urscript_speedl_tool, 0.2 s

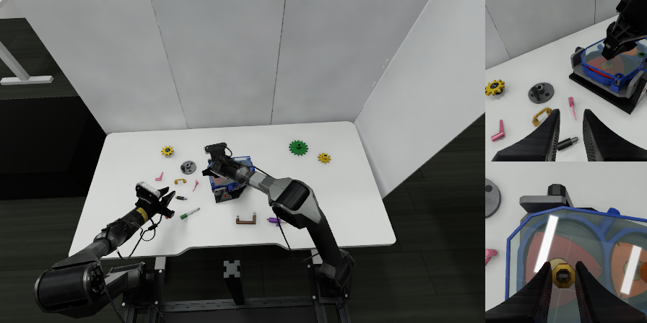R -104 867 544, -12 87 48, 97 0 25, 20. L -276 813 419, 42 44 80, 85 12 -51, 20. Camera 970, -2 83 56, 100 2 0

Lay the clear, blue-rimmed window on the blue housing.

speedl(in_tool([-0.009, -0.004, 0.020, 0.00, 0.00, 0.00]), a=5) # right
rq_move(255) # right
speedl(in_tool([0.000, 0.000, 0.000, 0.00, 0.00, 0.00]), a=5) # left
rq_move(203) # left
